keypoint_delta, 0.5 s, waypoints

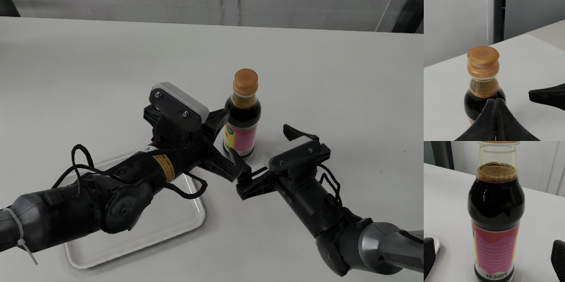R 85 578 345, -43 26 86, 89 -1 45, 100. L 13 489 336, 60 30 74, 77 1 -63, 0. Camera 722, 0 85 52, 100 0 0

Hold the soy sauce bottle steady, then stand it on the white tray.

R489516527499500500500500499 L508502511500500499500500499
